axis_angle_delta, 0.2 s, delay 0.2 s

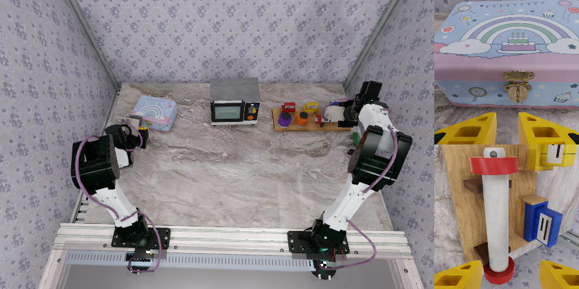R 475 -453 107, 57 -2 -82, 82 2 57, 42. L 427 369 62, 90 -17 -41, -19 -98 -2, 15. Camera -167 13 906, 53 4 -85, 3 -100 -2

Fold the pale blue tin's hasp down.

left position: 0.6 -0.8 -0.8; rotation: -0.47 0.57 -0.67 2.2; gripper: 1.5
